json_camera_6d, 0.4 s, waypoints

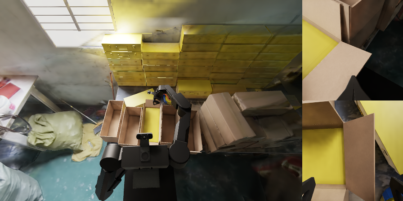R 37 -3 1345, -32 56 76, 11 -78 62, 100. L -3 419 1130, 69 -4 73, 53 70 -47, 0. Camera 1335, -2 -54 -84
{"right": {"position": [0.037, -0.003, 1.345], "rotation": [-0.941, -0.280, -0.190, 0.107, -0.778, 0.619], "gripper": 0.100}, "left": {"position": [-0.003, 0.419, 1.130], "rotation": [0.493, -0.709, -0.505, 0.534, 0.705, -0.467], "gripper": 0.000}}

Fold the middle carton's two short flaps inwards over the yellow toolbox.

{"right": {"position": [0.022, 0.041, 1.358], "rotation": [-0.941, -0.295, -0.168, 0.134, -0.777, 0.616], "gripper": 0.099}, "left": {"position": [0.013, 0.457, 1.139], "rotation": [0.477, -0.618, -0.625, 0.349, 0.786, -0.511], "gripper": 0.000}}
